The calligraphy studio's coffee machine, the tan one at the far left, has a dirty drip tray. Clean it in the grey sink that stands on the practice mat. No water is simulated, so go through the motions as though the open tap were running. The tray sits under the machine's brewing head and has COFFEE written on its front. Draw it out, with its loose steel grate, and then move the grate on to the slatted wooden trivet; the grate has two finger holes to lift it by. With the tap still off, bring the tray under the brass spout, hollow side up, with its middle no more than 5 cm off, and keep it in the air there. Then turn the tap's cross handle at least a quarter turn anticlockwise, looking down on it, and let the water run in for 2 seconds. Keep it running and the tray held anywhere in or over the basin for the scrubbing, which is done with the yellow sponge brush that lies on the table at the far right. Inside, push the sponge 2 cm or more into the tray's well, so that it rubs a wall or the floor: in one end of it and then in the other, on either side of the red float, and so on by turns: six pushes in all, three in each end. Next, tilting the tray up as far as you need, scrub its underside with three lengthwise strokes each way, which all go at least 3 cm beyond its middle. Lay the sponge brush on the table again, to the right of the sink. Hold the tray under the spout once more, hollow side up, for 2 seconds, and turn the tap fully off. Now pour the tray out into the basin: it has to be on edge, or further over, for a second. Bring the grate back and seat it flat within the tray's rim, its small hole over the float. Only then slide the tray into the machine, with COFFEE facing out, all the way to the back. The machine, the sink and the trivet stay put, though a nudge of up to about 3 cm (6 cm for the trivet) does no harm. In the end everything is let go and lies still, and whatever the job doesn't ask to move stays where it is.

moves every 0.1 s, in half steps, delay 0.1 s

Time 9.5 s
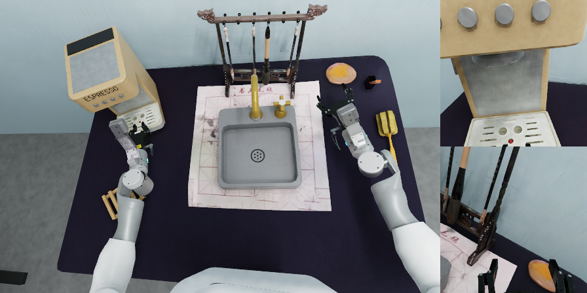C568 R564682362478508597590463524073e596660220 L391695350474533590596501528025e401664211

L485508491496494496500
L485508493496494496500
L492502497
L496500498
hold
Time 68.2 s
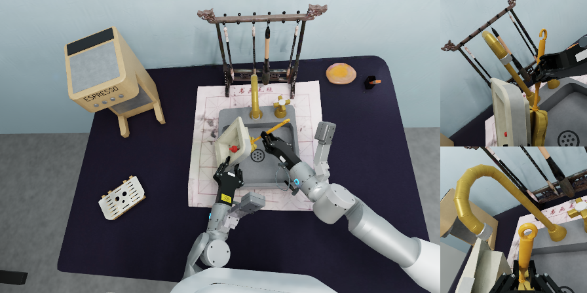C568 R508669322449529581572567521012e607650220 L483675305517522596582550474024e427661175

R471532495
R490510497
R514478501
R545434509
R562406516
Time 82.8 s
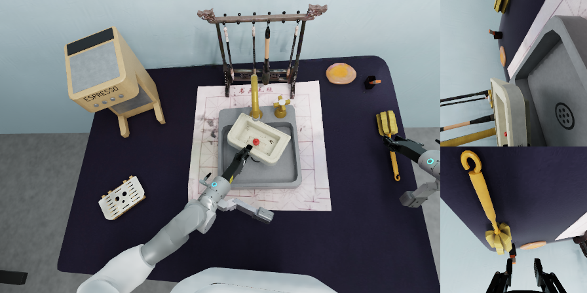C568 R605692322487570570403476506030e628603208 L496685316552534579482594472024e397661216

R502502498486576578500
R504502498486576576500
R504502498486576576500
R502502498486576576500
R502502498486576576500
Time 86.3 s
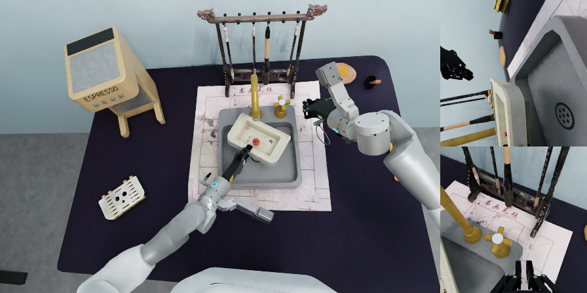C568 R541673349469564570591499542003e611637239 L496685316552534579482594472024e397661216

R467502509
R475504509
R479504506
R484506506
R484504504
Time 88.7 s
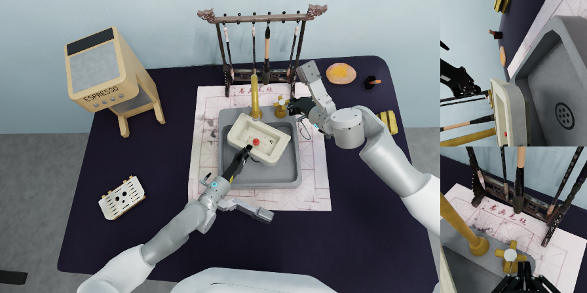C568 R532678354469565569591499541000e604640246 L496685316552534579482594472024e397661216

R494546499
R489530487
R482514478
R474502479
R470500483
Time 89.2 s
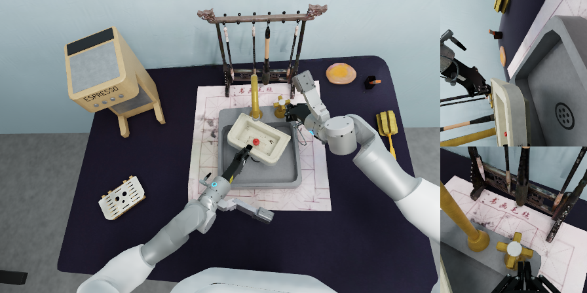C568 R530685352469565569591499541000e603642245 L496685316552534579482594472024e397661216

R467500487
R461500490
R461502496
R462502500
R474502501
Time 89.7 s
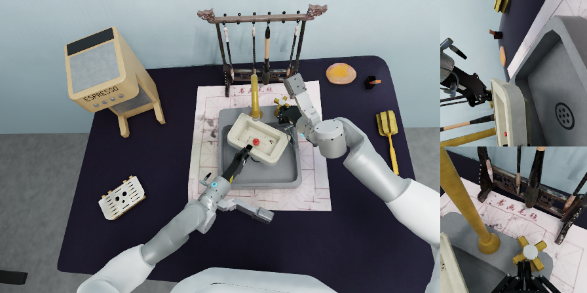C568 R524684351469565569591499541000e600645246 L496685316552534579482594472024e397661216

R480500504
R485500508
R483500510
R488500505
R491500507
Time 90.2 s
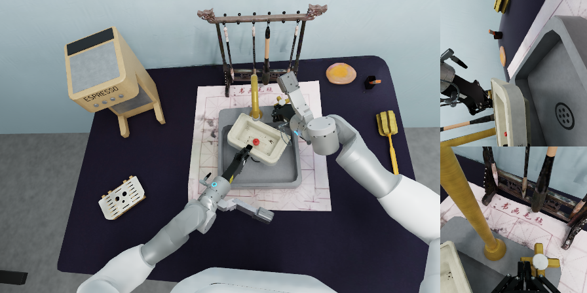C568 R520684353469565569591500541000e597645249 L496685316552534579482594472024e397661216

R491500511
R491500513
R495502507
R496502502
hold
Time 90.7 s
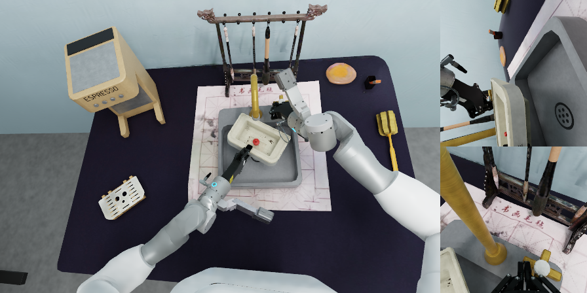C568 R519684355469565569591500542000e595645250 L496685316552534579482594472024e397661215

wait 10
R497488494 L499492472493494487490
R497472486 L499484446483486476490
R512454483502502500514 L501482428479482470490
R532448481504502502510 L501480428479482468490
R555462482506504501528 L502484438481486470490
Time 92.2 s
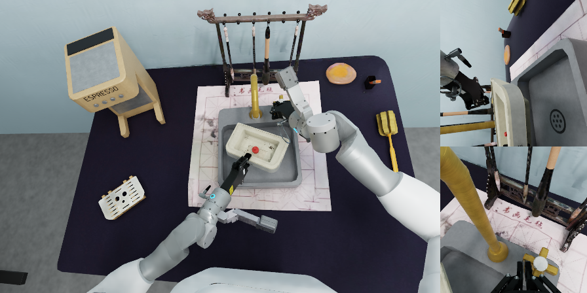C568 R520678352469565569591500541006e597644249 L495682306550534580500592461024e397661207

R569478483506506501520 L501486450483488474490
R563490484504504502513 L500490462488488479490
R564488481504504504523 L502492476488490477490
R570486481506506503522 L503496486487492473490
R567490483506506501514 L499494492492492477490
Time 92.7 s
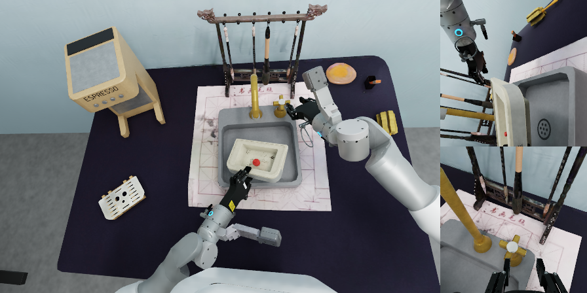C568 R535672348470560574593500537043e608640240 L496679296549533581525583451024e399659194

R557492484504504502524 L498496496492492479490
R549490487504502502522 L500496498492494481490
R545492489504502500514 L498498500492494485490
R535494490502502500500 L500500498495496488490
R527494491502502500500 L500498498495496490490
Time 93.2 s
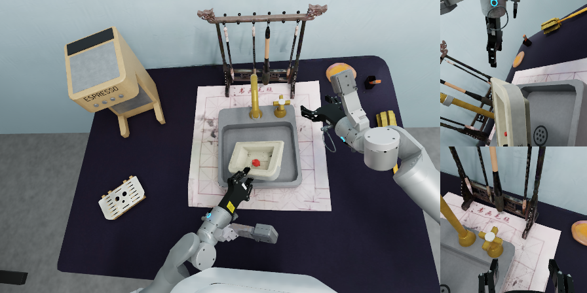C568 R548669345472557577594499534072e616635230 L495678296550530581541575447024e402658189

R518496494 L500500500497498492490
R508500495 L500496500492494481490
L500496498487490469490
R496498498 L498496498484488465490
R496498498 L498498498484488465490
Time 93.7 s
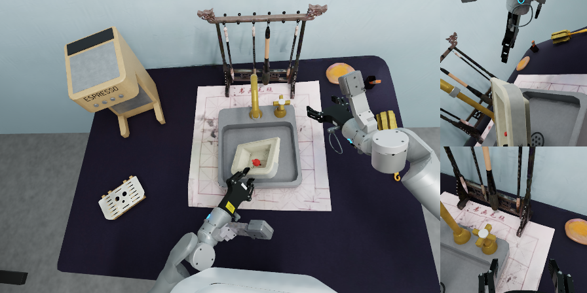C568 R551669344473556578594499533072e618633228 L496677295551527582556562445024e405658185

L498498498486488463490
L498498498486488463490
L498500498484488465490
L498498498484488465490
L498496498484488463490
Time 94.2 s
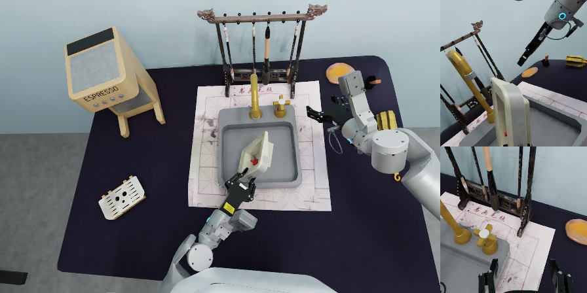C568 R551669344473556578594499534072e618633228 L496676295551521583577533445024e411657177

L498496498484488463490
L498498498484488465490
L498498496484488465490
L498498496486488463490
L498496498486488463490
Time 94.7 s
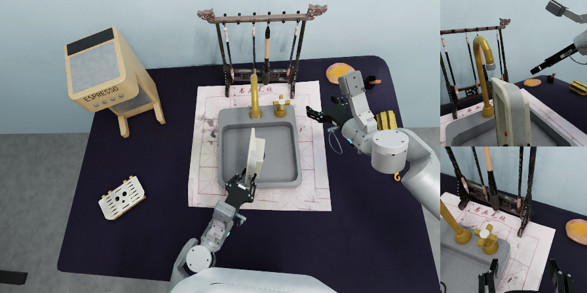C568 R551669344473556578594499534072e618633228 L496675294548517586587498451024e418655171

L500498498484490465490
L500496498484490465490
L500498498492494479490
L500500498497498494490
hold
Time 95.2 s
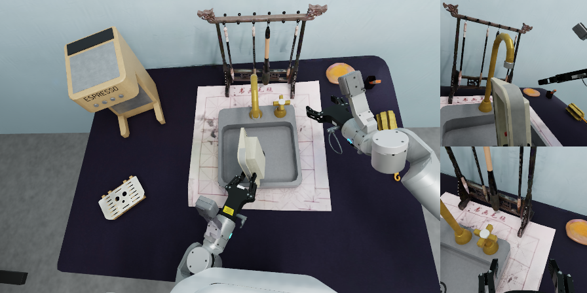C568 R551669344473556578594499534072e618633228 L496674294546514588587472459024e424654167

hold
hold
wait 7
L473496509505498514490
L447494515509494529490
L434492521510494537490
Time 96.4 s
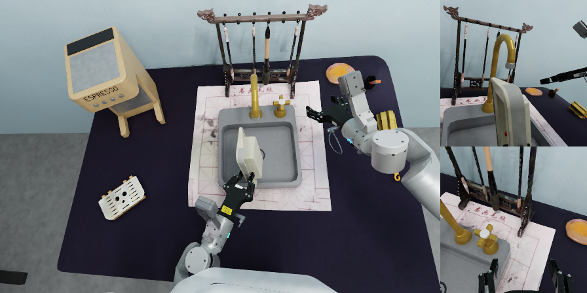C568 R551669344473556578594499534072e618633228 L492673295544515589589478460024e423653167

L436492519510494535490
L432492521510494537490
L434496521508494537490
L434498525508492537490
L435502529506490536490
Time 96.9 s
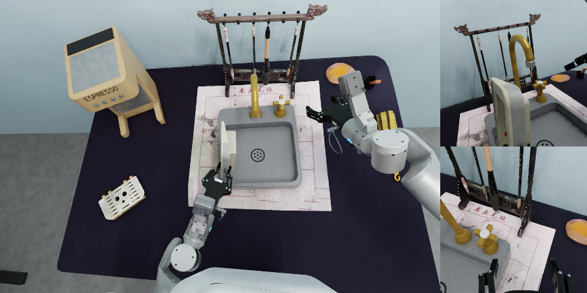C568 R551669344473556578594499534072e618633228 L476672300533520592593512464024e416652168

L435504533504488536490
L433504533502488536490
L435506533500488536490
L435506535500486536490
L435504535502486536490
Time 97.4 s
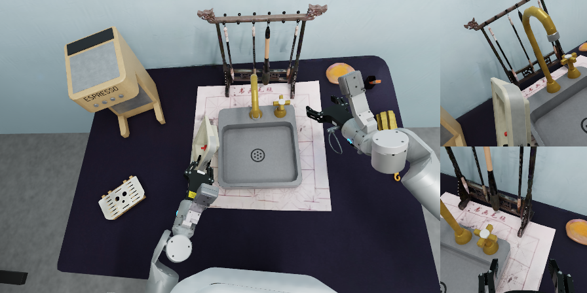C568 R551669344473556578594499534072e618633228 L459674307516527595587542474024e414654172

L435506535502486536490
L435514531500488536490
L437514531500490536490
L436522527496492539490
L436528523494494539490
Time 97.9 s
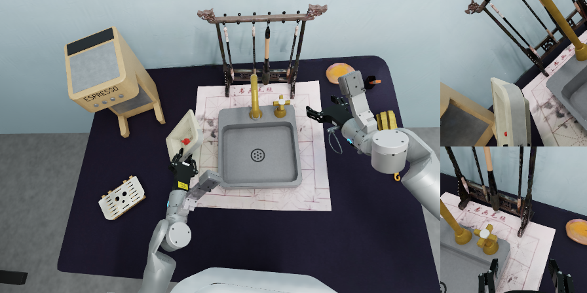C568 R551669344473556578594499534072e618633228 L443677315496529596571568482024e411658179

L437534516494496537490
L439538512492498537490
L440544506488500537490
L440546504488500537490
L440548502488502537490
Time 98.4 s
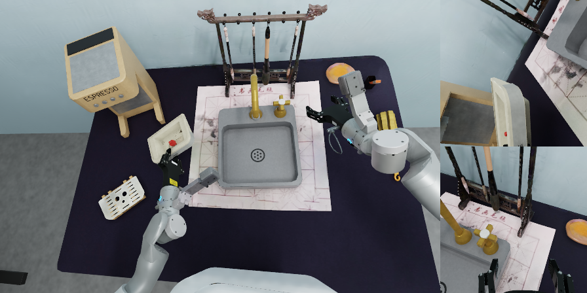C568 R551669344473556578594499534072e618633228 L428686317484534593547585477024e402657185

L442552500486502538490
L442552500486502538490
L444550502486502538490
L454552501487502529490
L468556501490502519490e497506514
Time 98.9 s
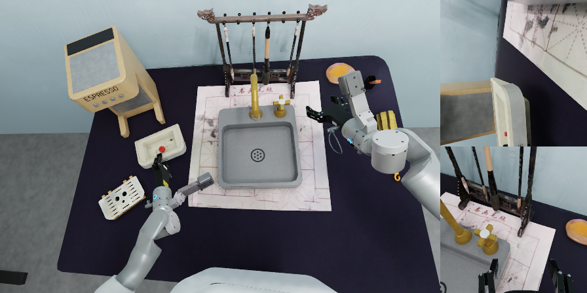C568 R551669344473556578594499534072e618633228 L415699317475538589518592466024e394654191

L482544502493500509490e511512505
L492532501
L502518502494498499514
L506514499490498499508
L504512498477500494511
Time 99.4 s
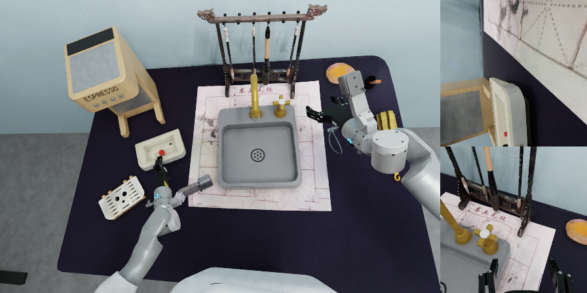C568 R551669344473556578594499534072e618633228 L412707317472543586513590459028e394655193

L500506500471500491500
L501496494481500496500
L503488486
L509478469
L510470459e500482462
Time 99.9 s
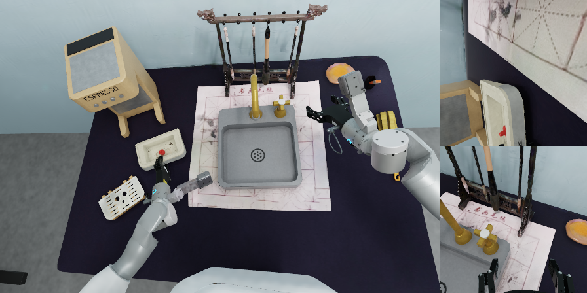C568 R551669344473556578594499534072e618633228 L414707315474555579517583447036e389652197

L507448469e495480468
L504432479
L499450494
L500482500
L496502498
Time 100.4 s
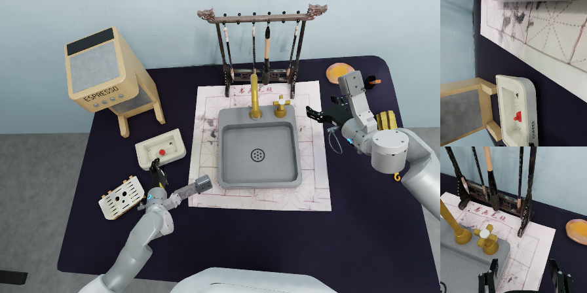C568 R551669344473556578594499534072e618633228 L415695310475556579517583447036e387648193

L496502498
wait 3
L498502500500500498500e502500496
L498502498502498496500e503500494
L498504498501496492500e503502494
L498506498499494488500e505502491
L498504500501494486500e507502489
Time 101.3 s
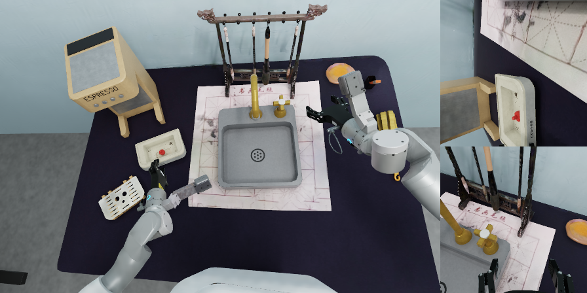C568 R551669344473556578594499534072e618633228 L415696309475557579521582447036e387647192

L498504498502492482500e509502487
L496504496502488478500e510502483
L494502499504486476500e512504483
L492498499506486475500e514502480
L488498497505482473500e514502478
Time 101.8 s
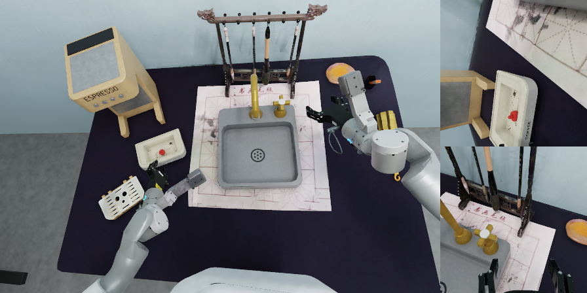C568 R551669344473556578594499534072e618633228 L414698309479560577540577451036e390648189

L483498496505480469500e516502478
L481496496507478469500e516502476
L473494495509474469500e518500476
L471494493509472469500e518500476
L465494489509470469500e518500476
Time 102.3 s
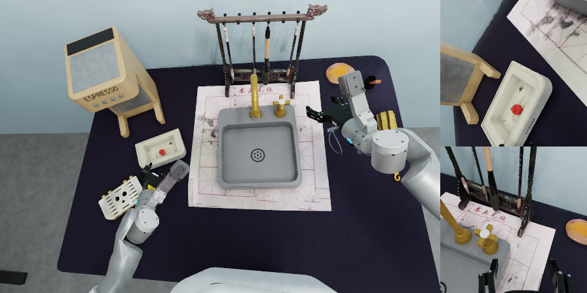C568 R551669344473556578594499534072e618633228 L410698307480562576568565465036e393648183

L461494488509468469500e519498474
L456494484507466469500e519498474
L452494481507464469500e519498474
L449494477507462471500e519496474
L447496471507462471500e519496474
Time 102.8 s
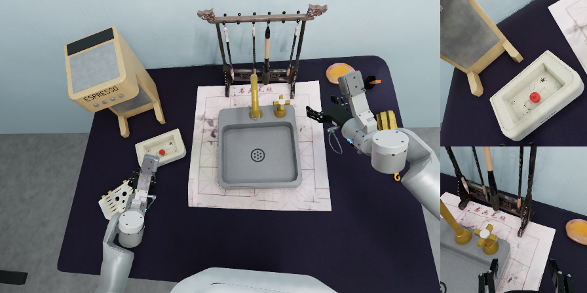C568 R551669344473556578594499534072e618633228 L400698303476564573590543491036e398648178

L449498469505462473500e519494474
L446500463504460476500e520494476
L450502463504462476500e520494476
L452502461504464478500e520492476
L454504458502464480500e518492478
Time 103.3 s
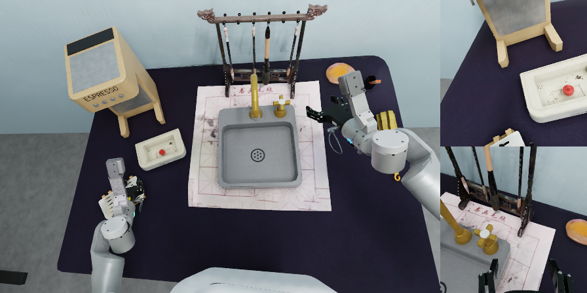C568 R551669344473556578594499534072e618633228 L389699295469568566595521523036e402647172

L460504458500466482500e516492480
L466504459500470482500e516492482
L470504461500474484500e516492482
L472504465501476488500e515492484
L477504468501478488500e511494487
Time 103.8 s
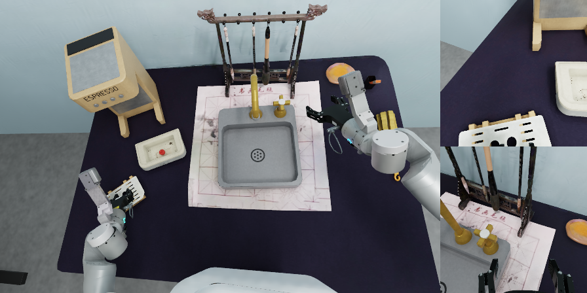C568 R551669344473556578594499534072e618633228 L381701285465574557588506547036e406645168

L483502474499482490500e509496491
L486500481499488494500e505498493
L493500489500492496500e504498496
L495500492e502498498
L498498496
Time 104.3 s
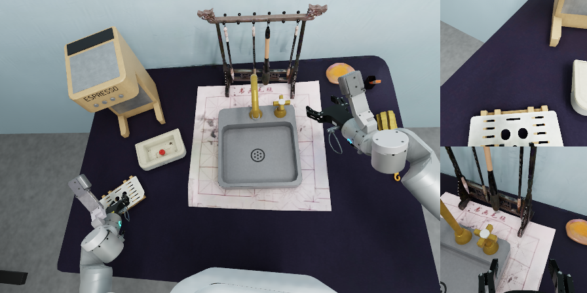C568 R551669344473556578594499534072e618633228 L378702280464577553583501556036e407644166

L498498498
hold
hold
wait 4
L493508509
L487516515
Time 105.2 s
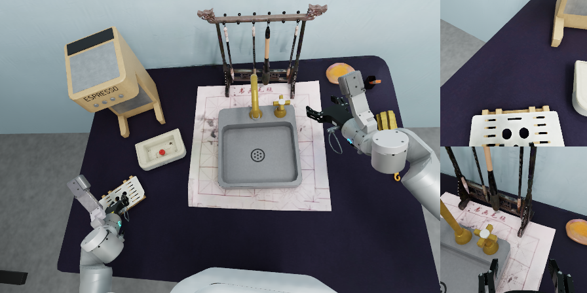C568 R551669344473556578594499534072e618633228 L377702280463577552582500557036e407645167

L486522520500502500489
L488522519500502500489
L491516513500502500493
L495514511
L497516508
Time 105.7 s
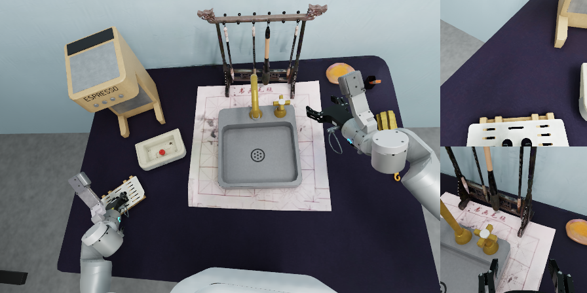C568 R551669344473556578594499534072e618633228 L375706284464577553583500556025e405646170

L497516508
L497514506
L496514504
L500516504
L500514504
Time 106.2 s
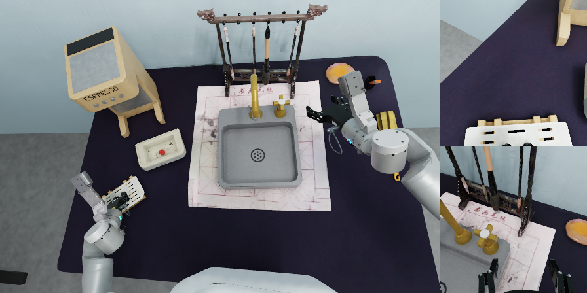C568 R551669344473556578594499534072e618633228 L374709285464577553583500556025e404647171

L500508502500500500483
L500504502500500502483
L502502502500500502490
hold
hold
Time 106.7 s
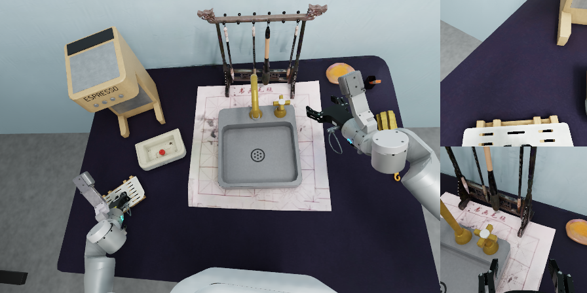C568 R551669344473556578594499534072e618633228 L374710285463576553582501557013e404648172

hold
L502502500500502498505
hold
hold
hold
hold
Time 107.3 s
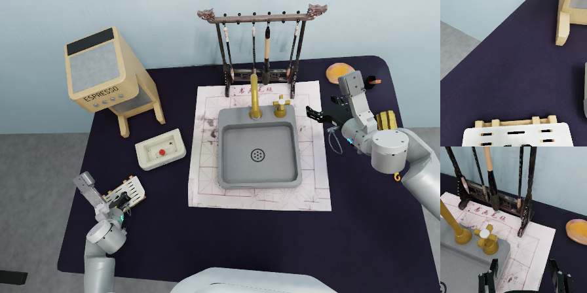C568 R551669344473556578594499534072e618633228 L374710285464576553583500556013e404648172

L511482509500502500500
L524462520500504500500
L540454542502508502500
L548458553504510502500
L556466557504512500500
L538474542502510500500
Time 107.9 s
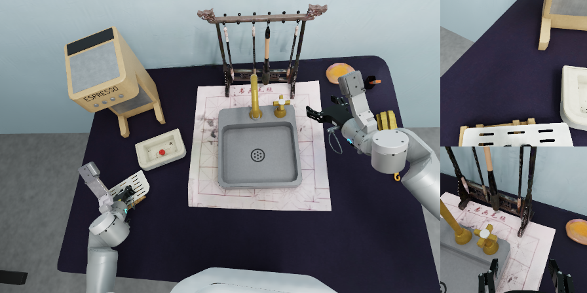C568 R551669344473556578594499534072e618633228 L382705291466577554586501552014e403651176

L541480544502510500500
L549486549502510502500
L560488556504512500500
L540490540504508500500
L538492540502508500500
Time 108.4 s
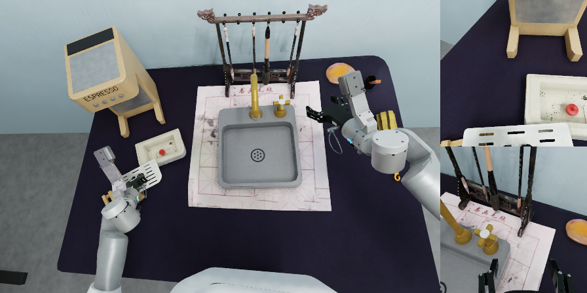C568 R551669344473556578594499534072e618633228 L393702302472577557590500544014e402657186

L547494548502510502500
L556490555502510500500
L538490540502508500500
L534492537504506500500
L529494531502506500500
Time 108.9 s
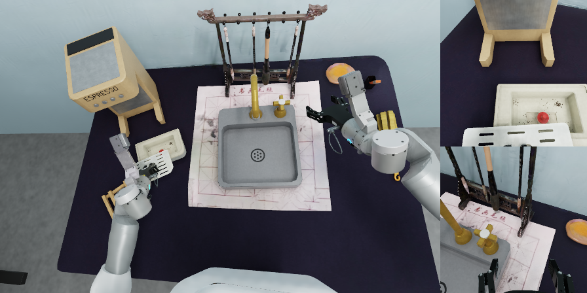C568 R551669344473556578594499534072e618633228 L404702311476577559593501538014e402662196

L529494529
L523492526502504500500
L520494520
L514494517502504502500
L512494515
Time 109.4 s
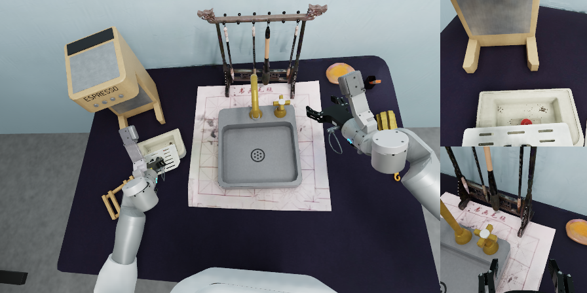C568 R551669344473556578594499534072e618633228 L410701316478577560594501534014e404664202

L512494515
L512494515
L512494515502502500500e495500513
L507494511e491498509
L501494506
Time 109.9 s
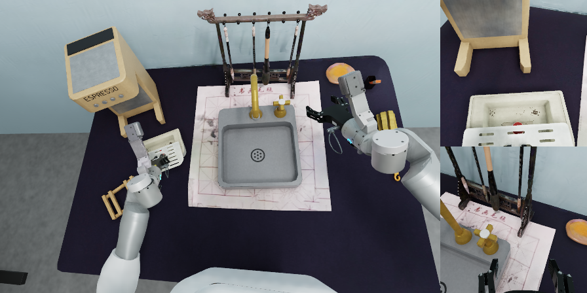C568 R551669344473556578594499534072e618633228 L413701319479577560595501532014e404665205

L500496504
L498494502
L498494502
L498494504
L498494502
L498496502
hold
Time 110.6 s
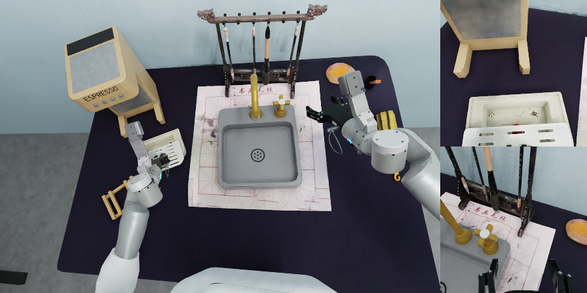C568 R551669344473556578594499534072e618633228 L413701319479577561595501532014e403665206

hold
hold
L492502525
L487506546
L487506552
L490506541
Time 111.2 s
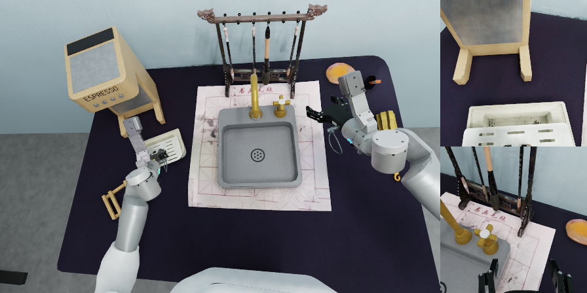C568 R551669344473556578594499534072e618633228 L411701325478576561595501533014e403665210

L496504524
L498510516
L498514516e487494515
L496514517e485492516
L497512514
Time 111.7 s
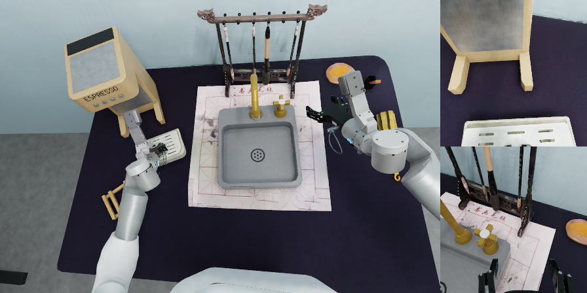C568 R551669344473556578594499534072e618633228 L409703331478576561595501533014e402665215

L501508508
L502510502
L502514500
L502512500498502500514
L502508498498502500512
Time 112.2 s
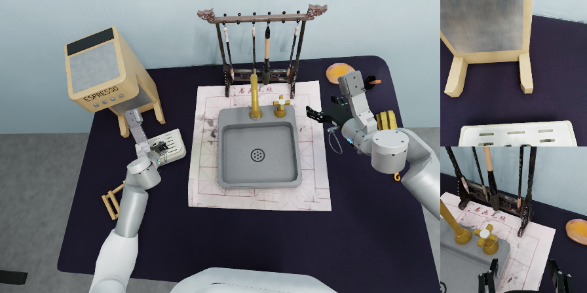C568 R551669344473556578594499534072e618633228 L409705332479576561595501532015e401664217

L502504500500502500508
L502504498
L502506498
L504504498
L502498498
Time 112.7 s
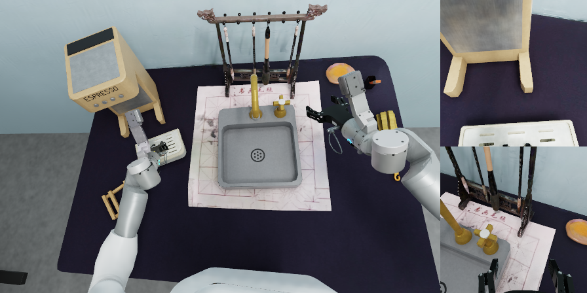C568 R551669344473556578594499534072e618633228 L409705332479576561595501532025e401664216

L502492500
L500494500
L500496502
hold
hold
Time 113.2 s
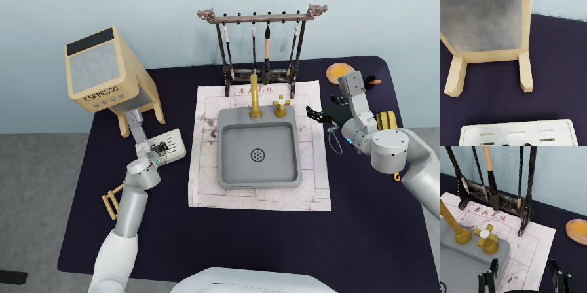C568 R551669344473556578594499534072e618633228 L409705332479576561595501531025e400664216

L502502500
L502506500
L489506507
L475506513
L450502525506500501500
L435500533513500505500
L446504520509498505500
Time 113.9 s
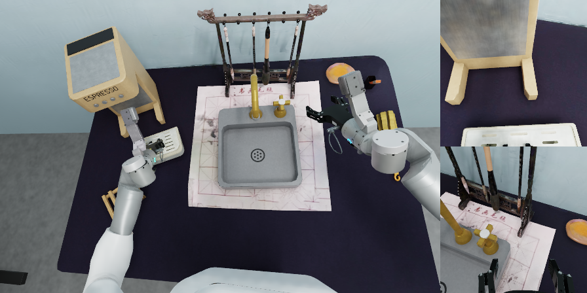C568 R551669344473556578594499534072e618633228 L403705336480574564595499530025e398662217

L448504519509500505500
L441504528511500505500
L446504520507498505500
L463502530513498505500
L468500545521500508500
